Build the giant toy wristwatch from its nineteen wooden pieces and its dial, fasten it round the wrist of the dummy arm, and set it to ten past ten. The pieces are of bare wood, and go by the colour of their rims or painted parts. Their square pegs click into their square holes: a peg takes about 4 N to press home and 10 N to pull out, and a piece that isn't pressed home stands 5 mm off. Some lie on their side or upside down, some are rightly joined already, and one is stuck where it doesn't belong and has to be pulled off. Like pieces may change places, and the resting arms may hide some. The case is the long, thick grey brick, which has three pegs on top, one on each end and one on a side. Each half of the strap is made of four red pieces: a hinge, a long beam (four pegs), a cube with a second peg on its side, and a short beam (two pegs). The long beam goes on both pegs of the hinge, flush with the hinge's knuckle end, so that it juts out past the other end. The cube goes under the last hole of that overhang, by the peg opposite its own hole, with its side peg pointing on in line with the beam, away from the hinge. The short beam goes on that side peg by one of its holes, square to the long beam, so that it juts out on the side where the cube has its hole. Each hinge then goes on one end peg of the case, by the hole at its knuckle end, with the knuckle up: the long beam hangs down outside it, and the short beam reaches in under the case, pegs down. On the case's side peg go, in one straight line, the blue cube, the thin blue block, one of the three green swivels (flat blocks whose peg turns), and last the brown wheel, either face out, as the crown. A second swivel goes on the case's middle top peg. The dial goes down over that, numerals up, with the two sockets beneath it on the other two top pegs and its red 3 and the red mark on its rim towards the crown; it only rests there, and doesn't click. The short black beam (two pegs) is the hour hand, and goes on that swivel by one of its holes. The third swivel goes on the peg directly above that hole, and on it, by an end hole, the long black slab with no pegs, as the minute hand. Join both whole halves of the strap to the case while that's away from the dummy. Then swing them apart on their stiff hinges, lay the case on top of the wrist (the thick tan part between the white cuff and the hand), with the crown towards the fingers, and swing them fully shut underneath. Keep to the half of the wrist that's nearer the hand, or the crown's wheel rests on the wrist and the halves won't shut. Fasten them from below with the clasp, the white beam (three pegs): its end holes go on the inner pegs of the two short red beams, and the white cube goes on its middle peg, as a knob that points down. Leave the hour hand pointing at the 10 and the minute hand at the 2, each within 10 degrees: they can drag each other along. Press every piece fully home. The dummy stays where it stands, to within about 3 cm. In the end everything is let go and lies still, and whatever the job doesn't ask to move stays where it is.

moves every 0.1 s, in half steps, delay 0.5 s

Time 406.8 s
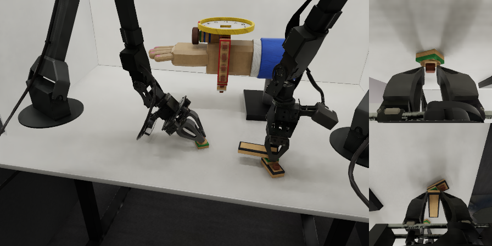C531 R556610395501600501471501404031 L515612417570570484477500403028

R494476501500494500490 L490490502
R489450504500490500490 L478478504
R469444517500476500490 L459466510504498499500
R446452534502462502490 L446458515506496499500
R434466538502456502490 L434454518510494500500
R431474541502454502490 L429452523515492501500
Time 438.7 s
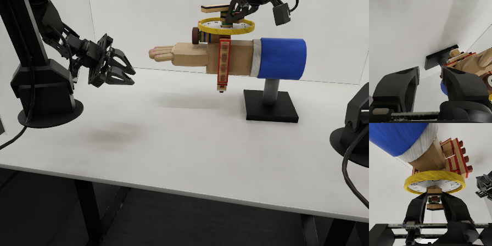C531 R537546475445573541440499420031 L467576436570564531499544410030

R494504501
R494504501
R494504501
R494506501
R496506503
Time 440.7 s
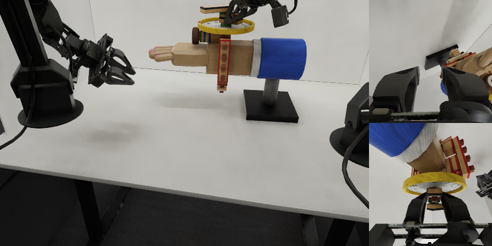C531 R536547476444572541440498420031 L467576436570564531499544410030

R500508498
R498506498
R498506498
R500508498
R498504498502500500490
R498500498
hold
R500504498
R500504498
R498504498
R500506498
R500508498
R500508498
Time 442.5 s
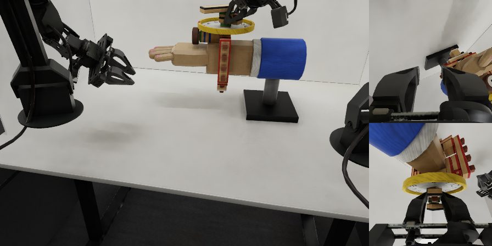C531 R536547476443571542440498420031 L467576436570564531499544410030

R503532495495500495490
R503536493493500495490
R502540491493498495490
R502544491491498496490
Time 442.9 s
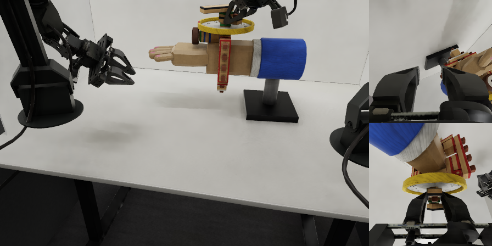C531 R536547476443570543440500420031 L467576436570564531499544410030

R504548489491498494490
R504550489491498494490
R504554489489498494490
R504558489489498494490
R505564487486498493490
R505566487486498493490
R505570487486498493490
R500500500500500500490
hold
R502506498
R502512500
R502510498
R502506498
R502508498
R502506498495498497490
R504508497495498497490
R502508500
R502500502
R500500502
R502500500
R502502498
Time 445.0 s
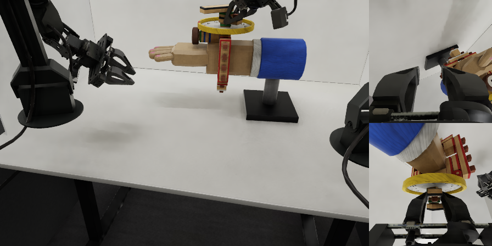C531 R536548476443571541440499420031 L467576436570564531500544410030

R504502501
R503502504
R501504504
R497502505
R496502501
R496500499
R498500498
R502502498
hold
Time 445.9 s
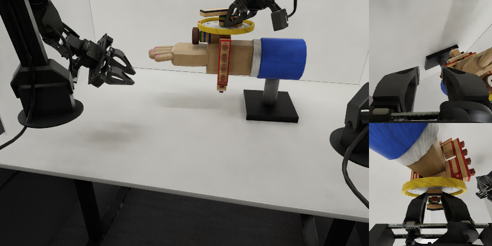C531 R536549476443572541440498420031 L467576436570564531499544410030

R500500500
hold
hold
hold
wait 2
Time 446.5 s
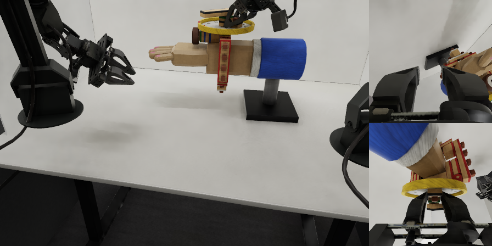C531 R536550476443572541440498420031 L467576436570564531499544410030

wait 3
R500504498
R501508496498500498490
R503510495
R501514494496498499490
R503516493494498499490
R503520493493498497490
R503522493493500497490
R502526491491498498490
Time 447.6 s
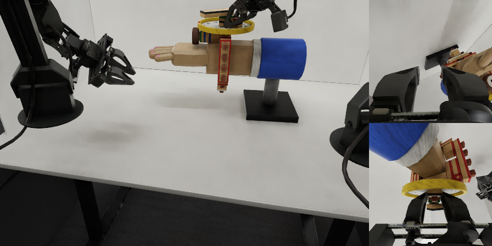C531 R536550476444572541440499420031 L467576436570564531499544410030

R502528491491498498490
R502528491491498498490
R500530490491498498490
R502530491491498498490
R502528491491498498490
R502528491491498498490
R502528491491498498490
R502530491491498498490
R502528491491498498490
R502530491491498498490
R502528491491498498490
R502530491491498498490
R500528492491498498490
R501520494493498497490
R501512496496498499490
R502504500498500498490
R502498502500500500490
R501494504
R501486506502500502490
R499482506
R499480506504500501490
R499482506
R500482508
R501482506
R501482506
R499482506
R502482508
R499482506
R499484506
R499486504
R497486505
R498492502
R498498502500500500490
hold
R502504500
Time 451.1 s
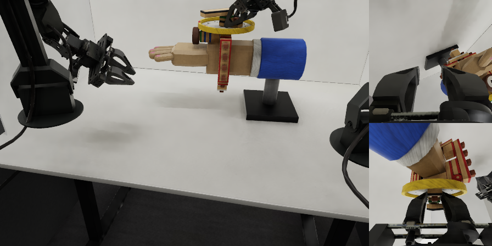C531 R536549476444572541441499419031 L467576436570564531499544410030

R502508498498502500490
R502512498
R501514496496500499490
R501514496
R501512496
R501514496
R501514496
R502512498
R504512497
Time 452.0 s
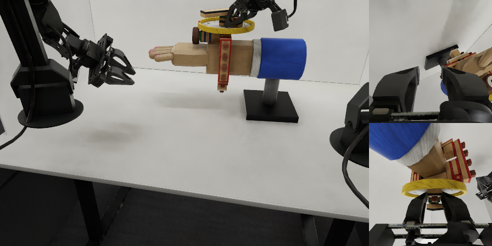C531 R536549476444572540441499419031 L467576436570564531499544410030

R501512496
R504510497
R501508496
R501508496
R502508498
R501508496
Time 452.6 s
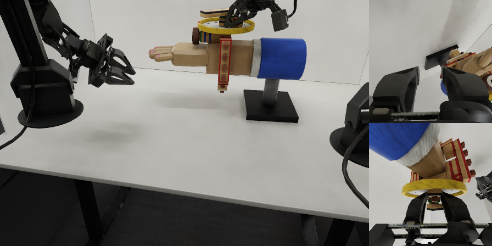C531 R536550476444572540441498419031 L467576436570564531499544410030

R502508498
R502508498
R502508498
R500508498
R500508498
R500506498
R500506498
R500502500
R502498500
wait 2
R500500498500500500520
R500496500500500500520
R500498500500500500517
R498496502
R498492502
R498494502
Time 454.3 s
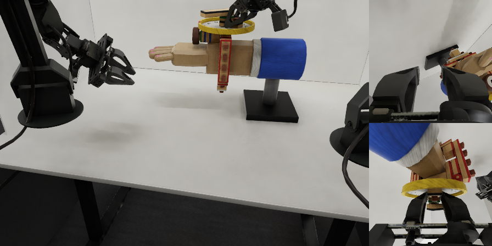C531 R536550476444572540441498419032 L467576436570564531499544410030

R498492502
R504486499
R509480494
R521470485
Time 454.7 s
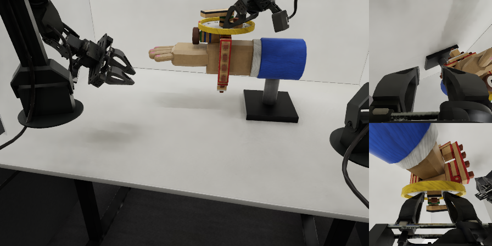C531 R536551475444573539441498419049 L467576436570564531499544410030

R531456481
R538442476
R541434471
R539418472
R538408476
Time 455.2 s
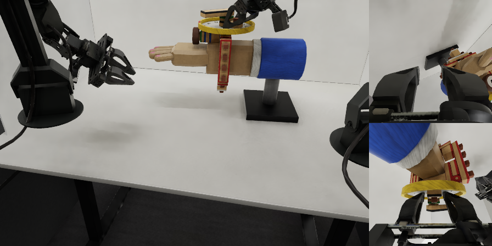C531 R537549475443573539441497419049 L467576436570564531499544410030

R529400482
R523400485
R516414490
R513428493
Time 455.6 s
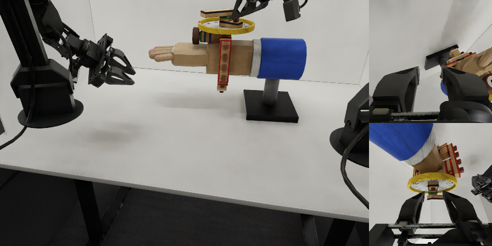C531 R543540470443573538441497419049 L467576436570564531499544410030

R511450496
R508470498
R506482501
R506486501
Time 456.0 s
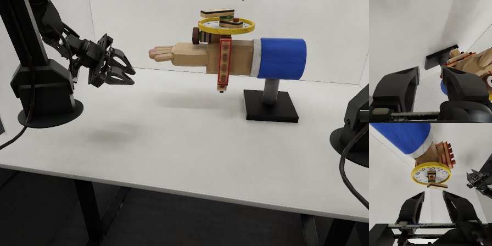C531 R546526467443573538441496419049 L467576436570564531499544410030

R506486501
R506486501
R504490501
R502492502
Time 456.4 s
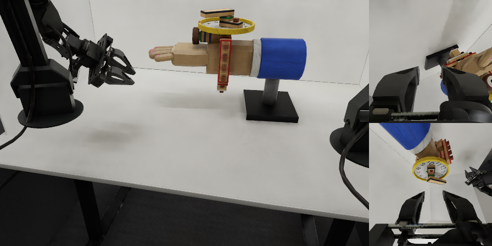C531 R547522467443573538441497419049 L467576436570564531499544410030

R502494500
hold
hold
hold
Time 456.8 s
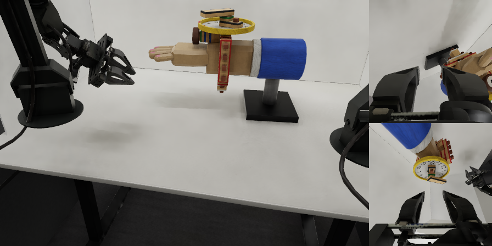C531 R548520467443573539441498419049 L467576436570564531499544410030

hold
hold
hold
hold
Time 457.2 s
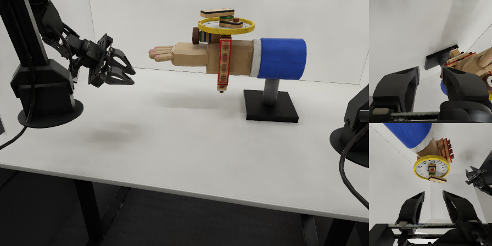C531 R548520467443572540441498419049 L467576436570564531499544410030

hold
hold
hold
hold
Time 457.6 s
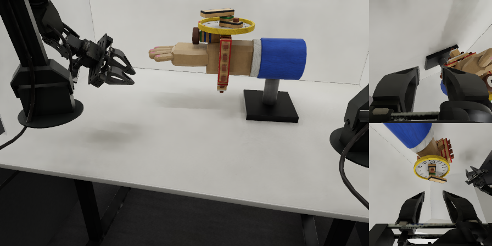C531 R548520467443572540441498419049 L467576436570564531499544410030

hold
hold
hold
hold
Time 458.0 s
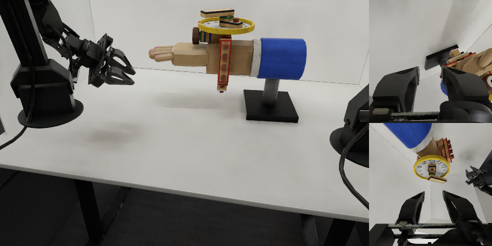C531 R548520467443572540441498419049 L467576436570564531499544410030

done
